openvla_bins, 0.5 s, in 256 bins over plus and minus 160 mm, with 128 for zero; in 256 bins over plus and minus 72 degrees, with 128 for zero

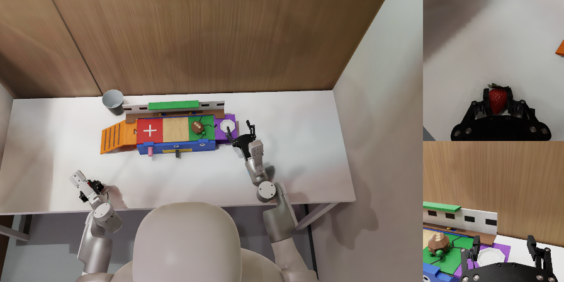R 100 -50 1215, -33 -89 33, 94 -31 12, 70. L -470 170 1256, -56 -30 77, 74 -60 30, 24. Camera 1228, 1 -43 -90

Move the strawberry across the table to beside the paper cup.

128 128 128 128 128 128 255 126 101 121 128 130 130 86
